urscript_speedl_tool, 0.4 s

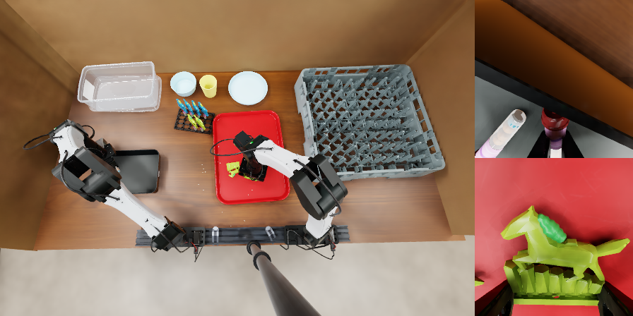R 59 877 203, -5 98 -18, 96 0 -28, 54. L -513 875 249, 13 97 -18, 80 0 60, 9. Camera 895, 0 95 31, 100 0 0

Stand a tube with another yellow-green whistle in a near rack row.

speedl(in_tool([0.000, -0.016, -0.063, 0.17, 0.11, -0.03]), a=5) # right
rq_move(146) # right
speedl(in_tool([0.001, -0.003, -0.069, 0.03, 0.16, -0.01]), a=5) # left
rq_move(248) # left
